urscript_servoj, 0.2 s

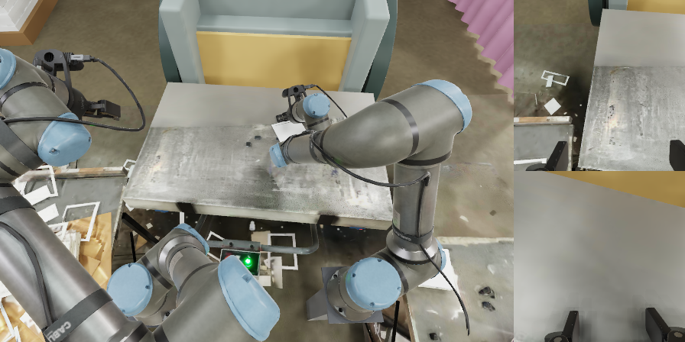R joints -65 -119 -116 1 88 6, 666 -146 63, 57 21 -80, 32 -95 -2, 62. L joints -45 -54 -109 -86 72 41, 371 363 431, 48 1 -88, 1 -100 -1, 88. Camera -105 -29 972, 50 1 -87, -2 -100 -2
servoj([-1.1337, -2.0856, -2.0266, 0.0240, 1.5344, 0.1037]) # right
rq_move(75) # right
servoj([-0.7899, -0.9338, -1.9101, -1.4975, 1.2618, 0.7077]) # left
rq_move(0) # left

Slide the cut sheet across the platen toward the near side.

servoj([-1.1329, -2.0827, -2.0333, 0.0274, 1.5340, 0.1045]) # right
rq_move(76) # right
